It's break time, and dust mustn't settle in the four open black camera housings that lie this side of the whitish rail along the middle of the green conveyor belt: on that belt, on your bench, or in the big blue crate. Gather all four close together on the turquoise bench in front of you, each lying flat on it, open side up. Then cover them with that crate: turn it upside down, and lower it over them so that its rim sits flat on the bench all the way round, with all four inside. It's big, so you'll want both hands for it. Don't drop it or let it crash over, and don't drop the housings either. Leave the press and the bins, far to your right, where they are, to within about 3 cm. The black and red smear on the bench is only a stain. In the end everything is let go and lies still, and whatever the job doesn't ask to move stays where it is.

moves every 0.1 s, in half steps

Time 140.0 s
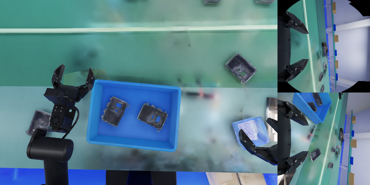C585 R603661236470559575593501536108e576625115 L434660294512528595599503487108e419651150

R492508501500498500500 L492502494498504503500
R482516501500496500500 L484506488495508506500
R479520501500496500500 L477506487494508508500e447482496
R479520501498496499500e510478487 L480506487492508507492e442480500
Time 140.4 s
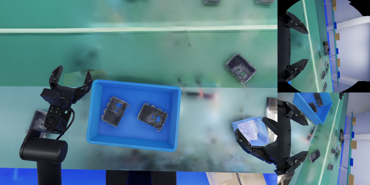C585 R600664237469559574592501538108e575625115 L432662292516532593598506481108e413649149

R477520500498494499500e516472487 L477504487493510509492
R475524496498492499500 L478504485493512509493
R476524499500494500500 L477506484493512509500
R479520501500494500500 L480504487493508509500
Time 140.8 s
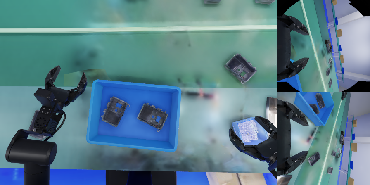C585 R595668237466559573590500543108e577621113 L428663289521538590596511473100e404645149

R479520501498494499489e518478494 L483504489494508508487
R477520500498494499489e523474493 L485502490494510508487
R475524496498492499490 L480506490492508507489
R476522499500492500495 L481506488492508507500
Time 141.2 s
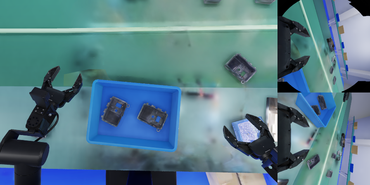C585 R591671237463560571588499547097e580619112 L425664287525544586593513466087e399642150

R476522501500492500500 L483504489494510508500
R479518501e517486501 L485502490494508508500
R479518501498494499474e520484500 L485504490494508508488
R477522497498492499474 L487504490494510508488
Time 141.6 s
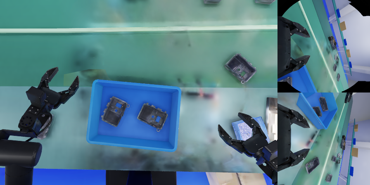C585 R587675237461560569586498551086e582617113 L423664285529549582590517459081e393639150

R477520500498492499479 L485506490494508508491
R476520501498492499492 L482508491492508507500
R476520504501492498500 L483506489492508507500
R478518503500494500500 L482504491494508508500
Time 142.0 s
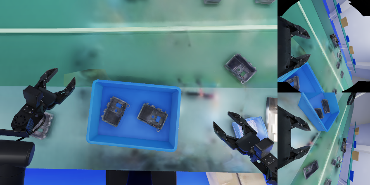C585 R582679237458561567583498555071e583618114 L420665283531554578586519453075e388635151

R478518503500494500473e515496507 L485506490492508507488
R478518503501492498473e517496508 L485506490492508507488
R476522499498492499480 L485504490494508508491
R477522500498492499493 L485506490494510508500
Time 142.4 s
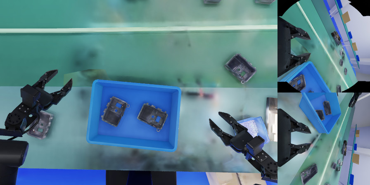C585 R578683238455561565581497559046e585617115 L418666281534559573582520446064e383631153

R476520504500492500500 L482506491494510508500
R478518503500492500500 L483504492494508508500
R478516503501492498473 L483504492494508508488
R478518503501492498473 L485506490492508507488
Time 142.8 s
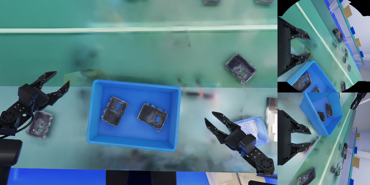C585 R573687238452562562577496564032e587618117 L415667279535564568577521440058e379626154

R476520504500492500480 L483506492492508507491
R476518504498492499492 L485504490494508508500
R476518504500492497500 L483504492494508508500
R478518503501494498500 L486504492494508508500
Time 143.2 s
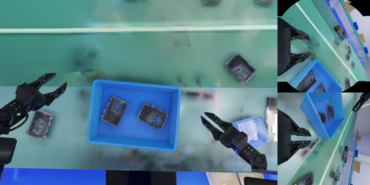C585 R569690238449563559574495568019e588620119 L413668277536569562572522434052e375622156

R478518503500494500488 L483504492494508508488
R478518503500494500488 L485506490492510507488
R476518504501494498492 L483506492494510508491
R475518503501492498500 L483504492494510508500
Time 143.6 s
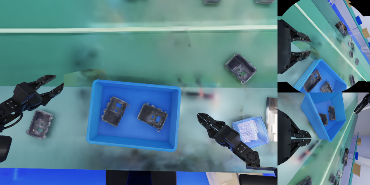C585 R565694239447563557571495571005e589621121 L410669275537574556566522428041e372617158

R475518503500492500500 L485504490491510508500
R482516504 L485504493494506508500
R480516502501494498495 L483504492494508508488
R478516503501492498495 L483506486491512508488
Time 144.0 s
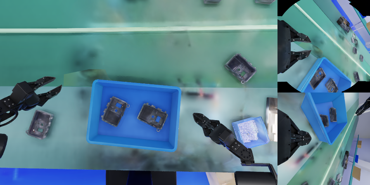C585 R561698239445563555567494574001e590623123 L408670273537579549559521422034e369613160

R476518504500494500500 L480504490493512509492
R476518504501494498500 L480506490493510509500
R480514502 L483506492494508508500
R482512504500496500500 L481506488491512508488
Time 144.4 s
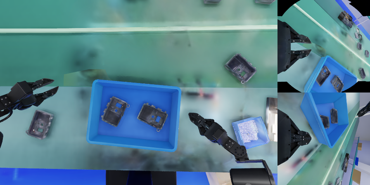C585 R556701239444563553565494576000e590625125 L404671271536584542552520417028e367607162

R482514504500496500500 L477508484489516511488
R482516504500494500500 L473508486489516514491
R486510502 L483504489493510509500
R493502502 L481504488491510508489
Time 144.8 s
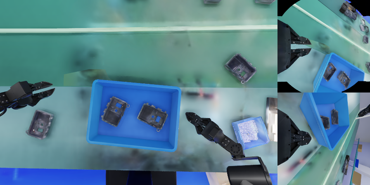C585 R554704239442564552563494578000e590626126 L401672268533589532542517411016e364602165

L477508484489514511490
L473508486489516514493
L481506488493512509500
L480504490491510508494
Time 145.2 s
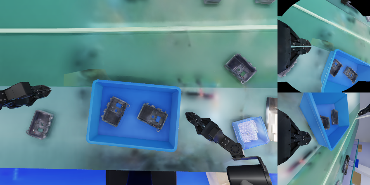C585 R554704239442563551563494578000e590626126 L396674265529593523532513406003e363597168

L478506485490512510495
L477506487491514511500
L481508485491512508500
L485504490495508506500
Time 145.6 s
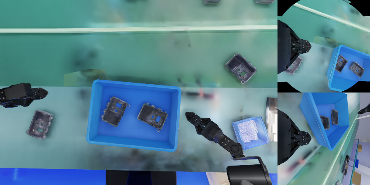C585 R554704239442563551563494578000e590626127 L393675262524596514522509403000e362594171

L486504492495506506500
L486504492493506505500
L486504492493506505500
L486506489496506505500
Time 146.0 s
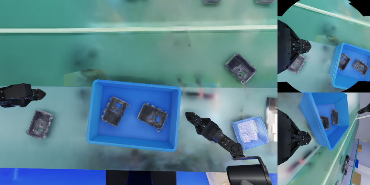C585 R553704240442563551562494578000e590626127 L390675261521597510518506402000e362592173

L487506490496506505500
L491504493495504503500
L491502495496506505500
L492504494498506503500
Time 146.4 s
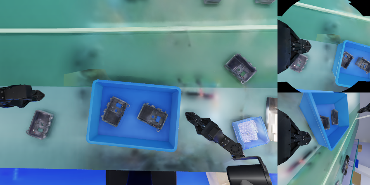C585 R553704240442563551562494578000e590626127 L388676260519598507514504401000e362591173

L491504493496504502500
L492504494
L494504495498502503500
L492504494498504503500
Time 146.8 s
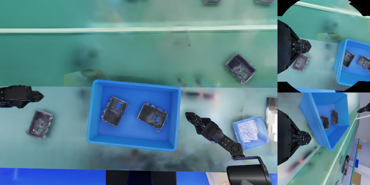C585 R553704239442563551562494578000e590626127 L387677259518598505512503401000e362591173

L492504494498504503500
L492504494498504503500
L492502494496504502500
L492502494496502502500
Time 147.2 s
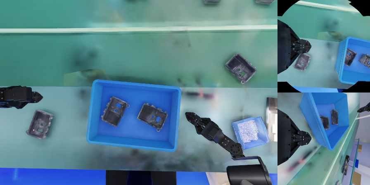C585 R553704239442563551562494578000e590626127 L385677258516599503509501400000e362591174

L492504494498502503500
L494504495
L498502496
hold
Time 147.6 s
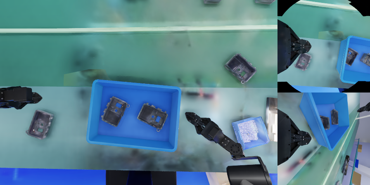C585 R553704239442563551562494578000e590626127 L385677257515599502508500400000e362591174

hold
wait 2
L521498496501498496500
L542498495504496488500
L562496493508492481500
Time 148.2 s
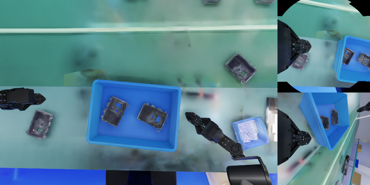C585 R553704239442563551562494578000e590626127 L390678255521598504511501401000e362593171

L569494493509486476500
L554494497508490483500
L552494498509490482500
L565494495511486473500
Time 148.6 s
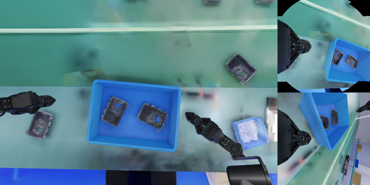C585 R553704239442563551562494578000e590626127 L402677254535593512520505402000e364600164

L548496494508490481500
L547496496509490482500
L562494496511486476500
L545498492506492482500
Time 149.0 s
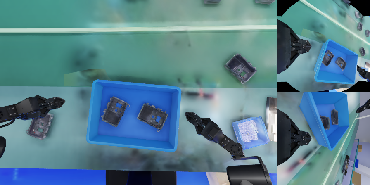C585 R553704239442563551562494578000e590626127 L413676253547586521529508405000e368608156

L546500493506492482500
L563500494510486475500
L549500490505492481500
L543516491505492481500
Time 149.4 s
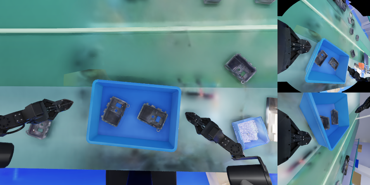C585 R553704239442563551562494578000e590626127 L423676252557577529537509407000e373615150

L556528493509488476500
L546528488505490481500
L525542491504494485500
L514562498504492485500
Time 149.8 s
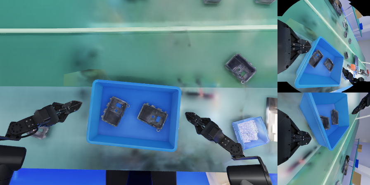C585 R553704239442563551562494578000e590626127 L430683251564567537543508410000e378621144

L511570496501490486500
L507562498502496491500
L503556500
L500546503
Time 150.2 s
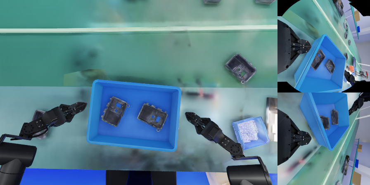C585 R553704239442563551562494578000e590626127 L431696250566564539546507412000e382625144

L502534504
L500528503
L502516501
L502514501
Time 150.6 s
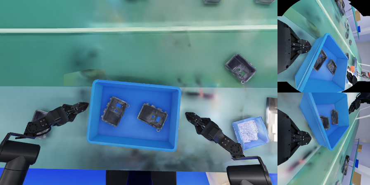C585 R553704239442563551562494578000e590626127 L431701250566564539546506412000e383627146

L500514503
L500516503
L500514503
L500514503
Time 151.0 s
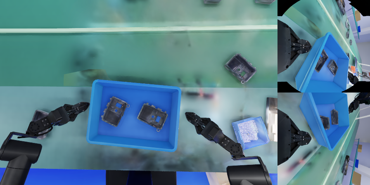C585 R553704239442563551562494578000e590626127 L431704251566564539546506412000e384629146

L500514503
L500510503
L502504501
hold
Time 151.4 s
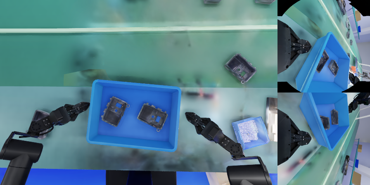C585 R553704239442563551562494578000e590626127 L431705251566564539546506412000e384629147

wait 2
R490506503 L508504506
R481510508 L514506508
R481510508 L511506506
R481510508 L509506505
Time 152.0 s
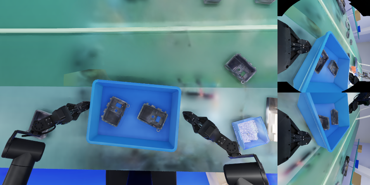C585 R550705241442564551562494578000e590628128 L433706252566564539546507412000e385630148

R481510508 L508508506
R479510507 L508506506
R482510506 L506506505
R488508506 L505504504
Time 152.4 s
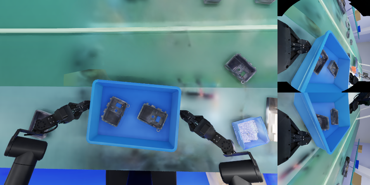C585 R547707242442564551562494578000e589630129 L435707252566563539546507412000e385632149

R488506506 L505506504
R488506506 L506506505
R486506504 L508506503
R489506504 L505504504
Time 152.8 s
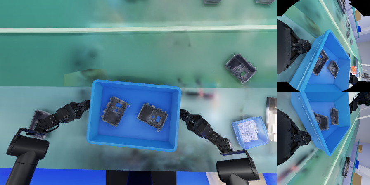C585 R544708243442564551562494578000e588631130 L436708253566563539546507412000e386632149

R489506504 L505504504
R492506504 L505504504
R493502502 L504502501
R494500501 L507500498
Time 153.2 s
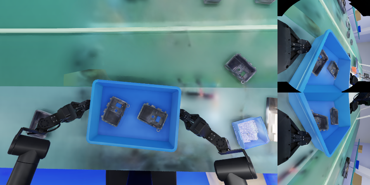C585 R543709243442564551562494578000e587632131 L437709254566564540546507412000e386633150

R492498501 L510500497
R488498499 L514498496500502497500
R486496499500498503500 L516498492
R481494498 L519496492
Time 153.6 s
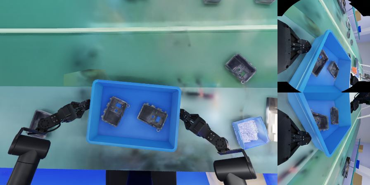C585 R543709244443564551563493578000e587632131 L437709254566564540547507412000e386633150

R480494497501496506500 L522496492498504496500
R475492496502496507500 L526496490499504494500
R472490496502496507500 L529494490499506494500
R469490494499496507500 L530494488501506493500
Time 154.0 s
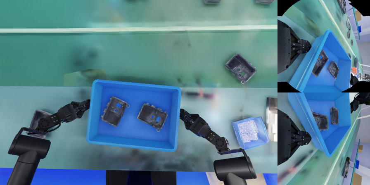C585 R543709244443564551562493578000e587632131 L437709254566564540547507412000e386633150

R468488495499496507500 L533494488499506492500
R468488495501496508500 L533494488498506493500
R469488494502496507500 L531492486498504493500
R469488494502496507500 L531492486499504494500
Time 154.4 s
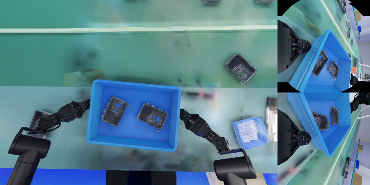C585 R543709244443564551562493578000e587632131 L437709254566564540547507412000e386633150

R468488495502496507500 L531492486501506493500
R468488495501496508500 L531492486501506493500
R469488494501496508500 L531492486498506493500
R469488494501496508500 L531492486498506493500
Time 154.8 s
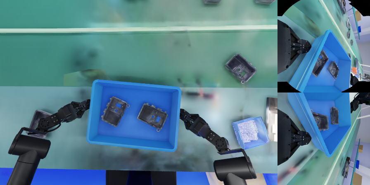C585 R543709244443564551562493578000e587632131 L437709254566564540547507412000e387633150

R468488495502496507500 L531492486498506493500
R469488506502496507500 L532492498499506494500
R471488518502494507500 L531492509501504493500
R471488523502494507500 L530490514501504493500
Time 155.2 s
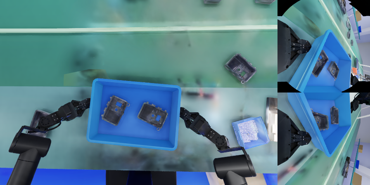C585 R543709246443564552562493578000e587634133 L437709256565564540547507412000e387634152

R471486523501494508500 L530490514501504493500
R470486525501494508500 L529490518501504493500
R472486529502494507500 L531490519501504493500
R471488528502496507500 L531490519499504494500
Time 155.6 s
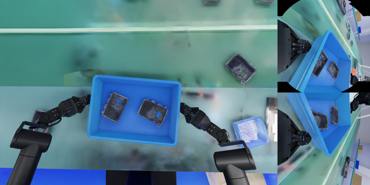C585 R543709252442564551562493578000e588636138 L437709261565564540547507412000e387636155

R470488515501496506500 L530490511499504494500
R470488515501494506500 L530488511501504493500
R471488520502494507500 L530490514501504493500
R470488525502494507500 L531490519501504493500
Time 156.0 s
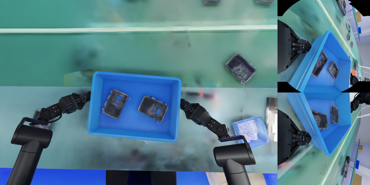C585 R544709257442564551561493579000e588638142 L437709265565564541548507413000e388637158

R470488525501494508500 L531490519499504494500
R470488515501494508500 L530490511499504494500
R470488515501494506500 L533490510501506493500
R470490519501494506500 L532492515501506493500
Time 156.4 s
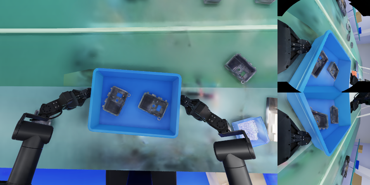C585 R544709262442564551561493579000e588640146 L438709269565564541548506413000e389638162

R469490524502494507500 L531492519502504494500
R469490524501494508500 L532490520502504494500
R469488514499494507500 L533490510499504494500
R469488514501494506500 L531490509499504494500
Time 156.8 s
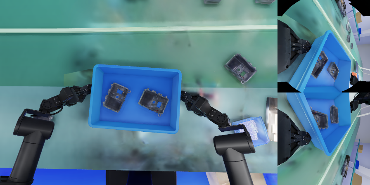C585 R544709266442564550561493579000e588642151 L438709274565564541549507413000e390640166

R468490518502494507500 L532490515501504493500
R469490524502494507500 L532490520501504493500
R467490525501494508500 L532492520501504493500
R468488515499494507500 L531492509499506494500
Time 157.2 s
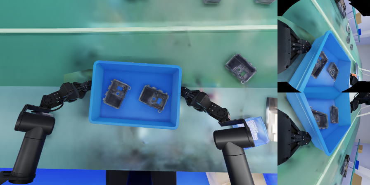C585 R544709272441564550560493579000e588643156 L438709278565564542550506413000e391641170

R468488515501494506500 L533490510501506496500
R468490518502492507500 L532490515502504494500
R467490522502492507500 L534490519501504493500
R469490524501494506500 L532492520501504493500
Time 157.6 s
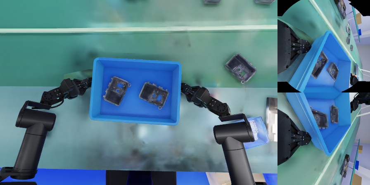C585 R545709277441564550560493580000e588644160 L438709283564564542550507414000e392642173

R466490514501494506500 L533490510499506494500
R466490514502494507500 L533490510501506496500
R468492518501494508500 L533490516502506494500
R467490522501492508500 L534492522501504493500
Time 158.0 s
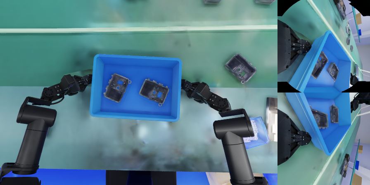C585 R545709281441564549559493580000e587645165 L439709287564564542550507414000e393642177

R467490525501492506500 L534492522501504493500
R465488516501494506500 L533490510501504496500
R465488516502494507500 L533490510501506496500
R467490520502494507500 L535490517501506493500
